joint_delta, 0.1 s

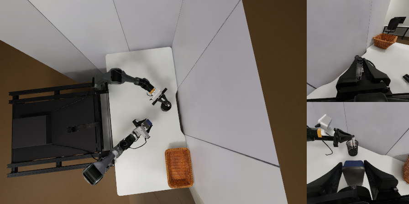R joints 33 93 -40 4 -20 -4, 355 -51 185, 72 51 -47, 58 -82 0, 56. L joints -11 126 -69 50 -55 -29, 514 86 141, 66 -73 -18, -74 -68 0, 16. Camera 392 -58 1320, 2 14 -99, 99 -13 0

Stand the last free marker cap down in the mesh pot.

R500500500500500500459 L506515495490494514484
